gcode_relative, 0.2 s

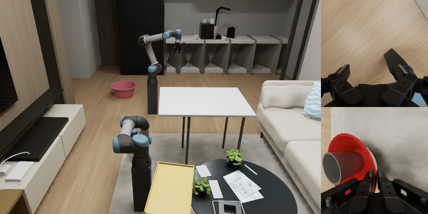R -170 -14 -970, -9 54 -83, 16 -82 -55, 7. L 331 857 -190, -3 3 -100, -66 -75 0, 85. Camera 172 -2320 619, -2 89 -45, 100 2 0

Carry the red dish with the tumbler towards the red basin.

T1 G91 G1 X0.0 Y-0.3 Z-4.7 A-0.1 B0.1 C0.1 S0.5
